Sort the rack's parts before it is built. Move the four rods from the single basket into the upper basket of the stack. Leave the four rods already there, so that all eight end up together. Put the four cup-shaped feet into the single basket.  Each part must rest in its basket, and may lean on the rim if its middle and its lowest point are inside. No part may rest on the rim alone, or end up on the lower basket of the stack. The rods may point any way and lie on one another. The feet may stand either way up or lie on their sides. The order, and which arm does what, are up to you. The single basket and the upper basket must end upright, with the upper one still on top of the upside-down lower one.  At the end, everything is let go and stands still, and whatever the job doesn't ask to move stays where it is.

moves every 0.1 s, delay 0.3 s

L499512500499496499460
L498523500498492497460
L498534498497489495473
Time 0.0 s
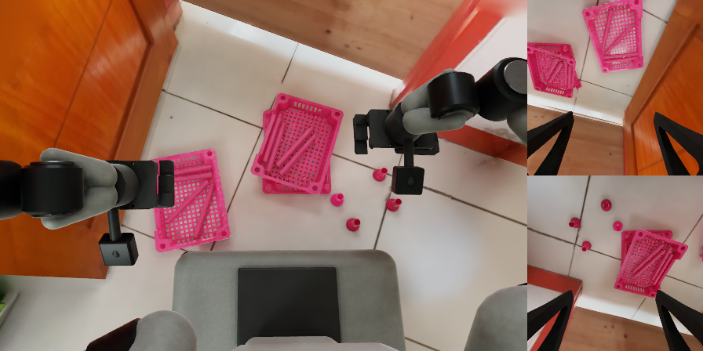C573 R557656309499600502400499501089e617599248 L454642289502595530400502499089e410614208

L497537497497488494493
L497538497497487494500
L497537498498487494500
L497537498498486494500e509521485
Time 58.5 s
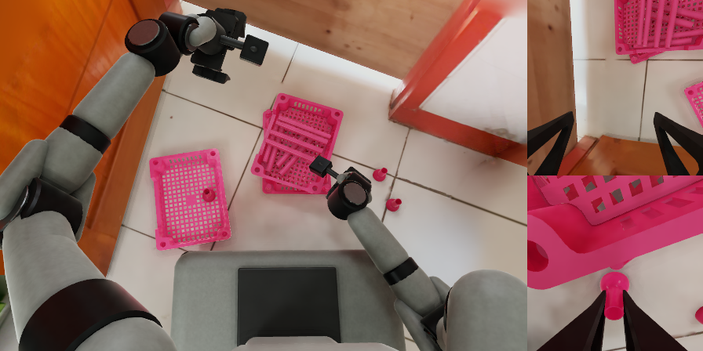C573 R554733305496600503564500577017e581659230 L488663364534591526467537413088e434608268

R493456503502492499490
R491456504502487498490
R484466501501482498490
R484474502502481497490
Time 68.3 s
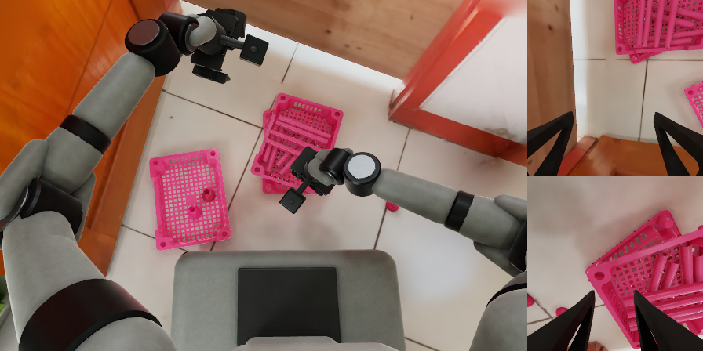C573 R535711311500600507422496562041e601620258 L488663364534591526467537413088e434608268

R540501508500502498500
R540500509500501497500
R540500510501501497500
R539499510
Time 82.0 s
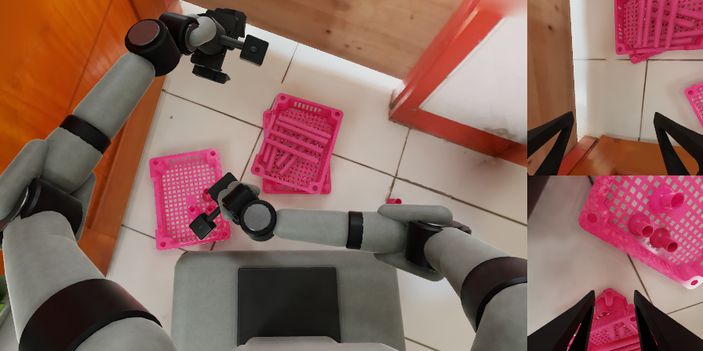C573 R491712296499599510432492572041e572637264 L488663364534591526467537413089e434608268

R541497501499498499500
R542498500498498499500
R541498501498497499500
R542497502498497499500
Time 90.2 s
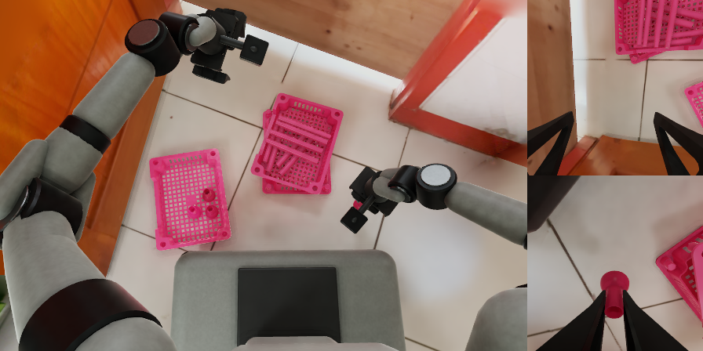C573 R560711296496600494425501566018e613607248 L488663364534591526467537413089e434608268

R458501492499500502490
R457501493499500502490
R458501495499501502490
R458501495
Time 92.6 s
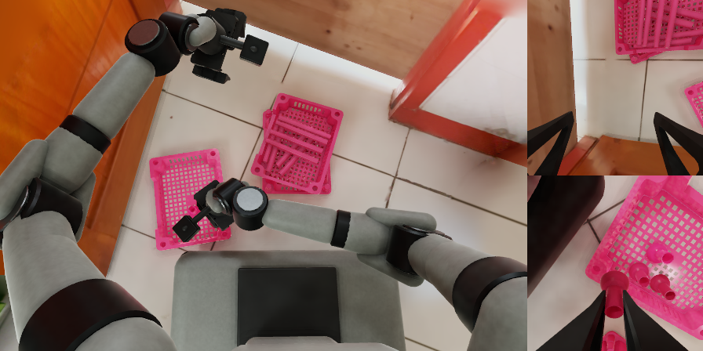C573 R472717287486598484433502575018e562644262 L488663364534591526467537413089e434608268

R483518502
R486507503
R490505504
R495508505
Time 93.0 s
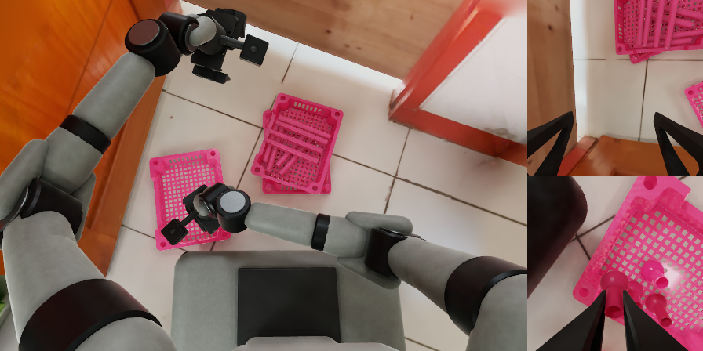C573 R468722286486598483433503574018e555645261 L488663364534591526467537413089e434608268

R497511503
R496509503
R495506504501501502490
R495505504
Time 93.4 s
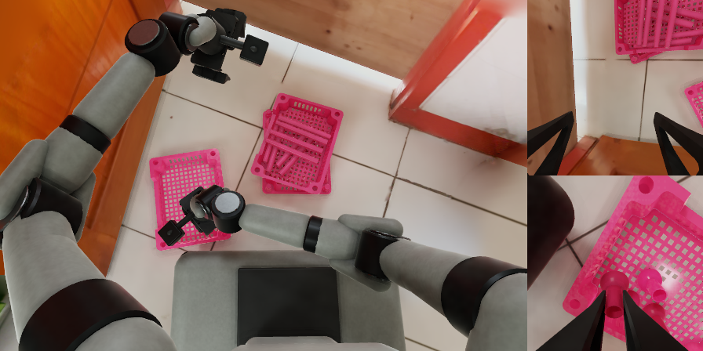C573 R466725286486598483433503574018e551646260 L488663364534591526467537413089e434608268

R496506503
R496507503
R495504504
R495501504
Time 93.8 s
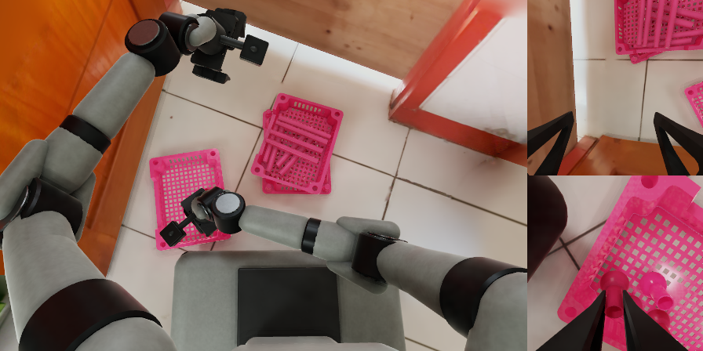C573 R466728286485597483434503575018e550647259 L488663364534591526467537413089e434608268

R496499504
R496499504
R496499504
R496499504
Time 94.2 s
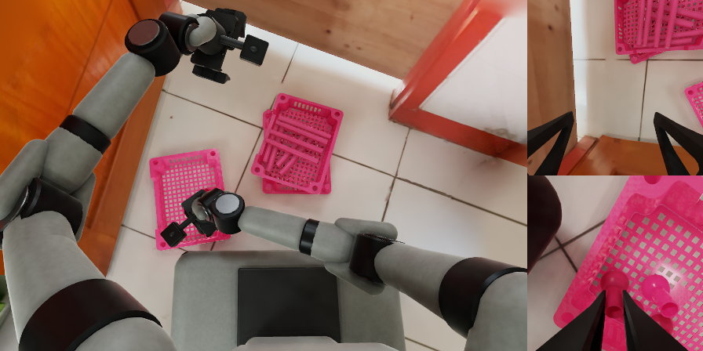C573 R465730285485597483434503575018e549647259 L488663364534591526467537413089e434608268

R498499502
hold
hold
hold
R500500500500500500519
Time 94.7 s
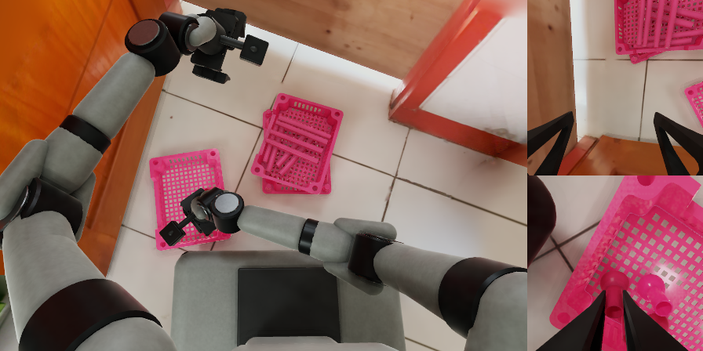C573 R465730286484597484434501575018e549647259 L488663364534591526467537413089e434608268

R500500500500500500519
R500500500500500500518
hold
hold
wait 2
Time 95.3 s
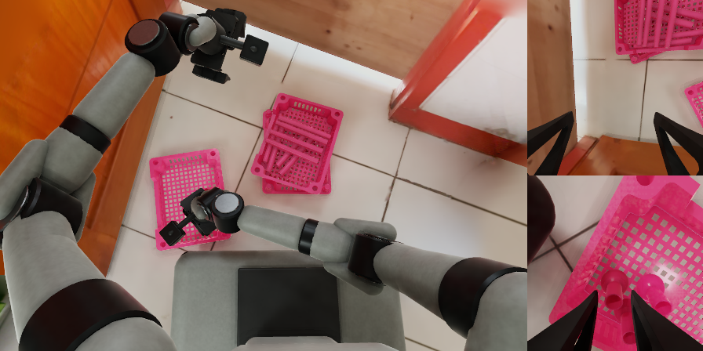C573 R465730286484597484434501575035e549647259 L488663364534591526467537413089e434608268

R500489500
R500478500
R504465501
R511461500
R519462500499500498540
R523463501499500498540
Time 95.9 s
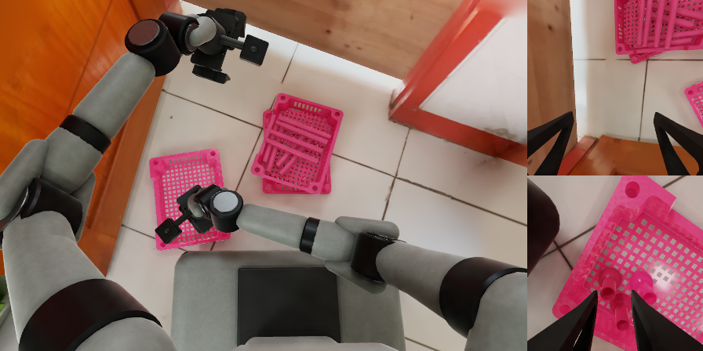C573 R463723287482597486434499575035e551647260 L488663364534591526467537413089e434608268

R525464501499500498540
R527465501499500498522
R519481500499500498510
R511496499e507491506
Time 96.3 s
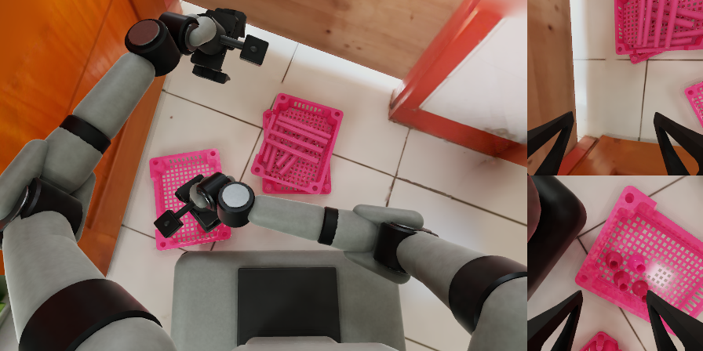C573 R468706289481597486434498575074e559643264 L488663364534591526467537413089e434608268

R505503497e502495504
R504503499
R503503498
R503502498
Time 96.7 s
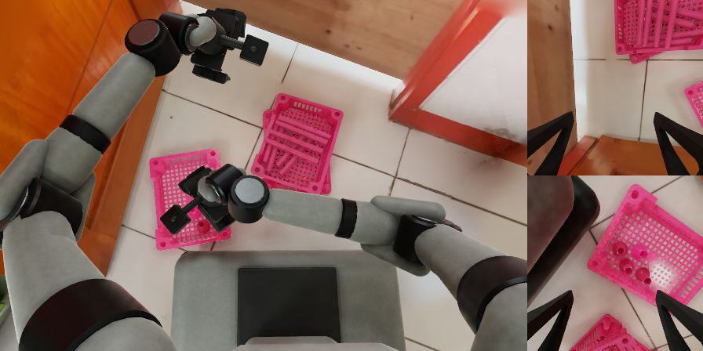C573 R473699289482597485434499575089e565639266 L488663364534591526467537413089e434608268

R502502498
R502501499
hold
hold
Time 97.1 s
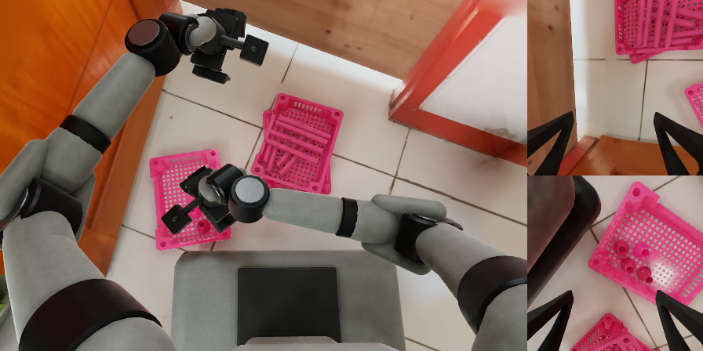C573 R473699289483597485434500575089e565638266 L488663364534591526467537413089e434608268

hold
hold
hold
hold
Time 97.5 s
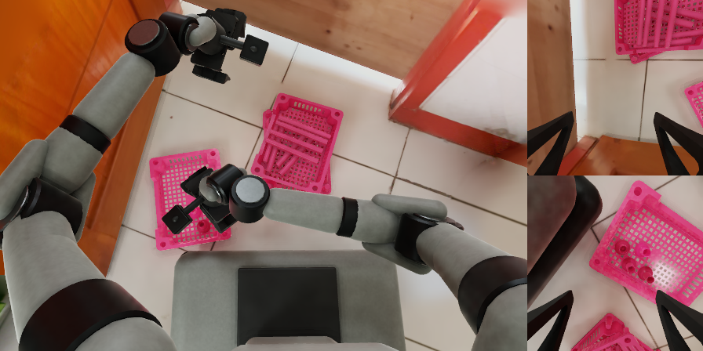C573 R474699289483597485434500575089e566638266 L488663364534591526467537413089e434608268

hold
hold
hold
hold
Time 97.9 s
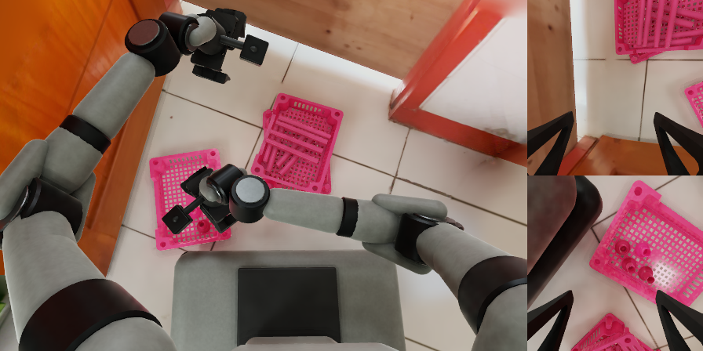C573 R474699289483597485434500575089e566638266 L488663364534591526467537413089e434608268

hold
hold
hold
hold
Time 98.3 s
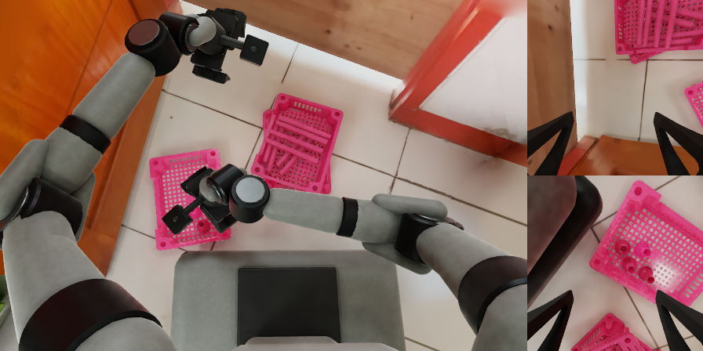C573 R474699289483597485434500575089e566638266 L488663364534591526467537413089e434608268

done
